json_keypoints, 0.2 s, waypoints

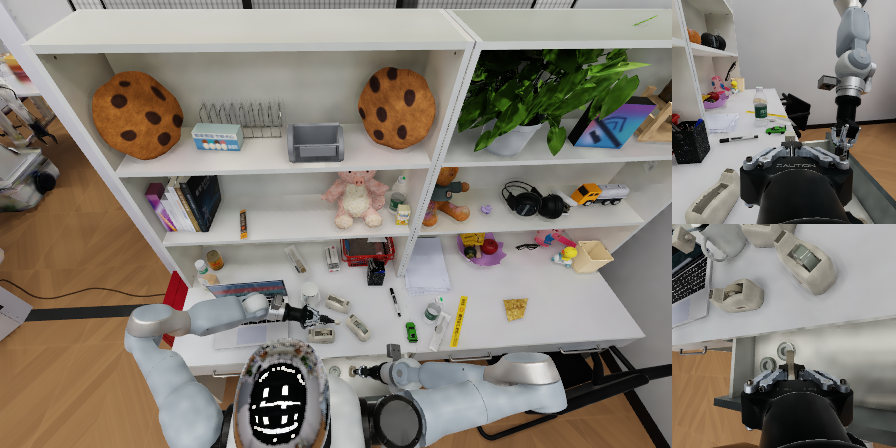R 238 -176 18, 27 49 -83, 2 -86 -50, 11. L 383 -91 159, -12 -96 -26, -99 12 0, 4. Camera -108 -64 1288, 65 -4 -75, -4 -100 2
{"right": {"points": [205.9, -234.9, 117.2, 238.1, -162.8, 25.5, 238.7, -189.6, 9.9]}, "left": {"points": [396.5, 24.4, 189.7, 370.8, -89.2, 158.5, 394.3, -92.1, 158.5]}}

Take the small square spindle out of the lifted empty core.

{"right": {"points": [201.3, -230.5, 62.4, 231.6, -163.5, -32.9, 231.8, -180.8, -42.9]}, "left": {"points": [396.2, 24.0, 190.4, 372.6, -89.6, 158.4, 392.4, -92.0, 158.6]}}
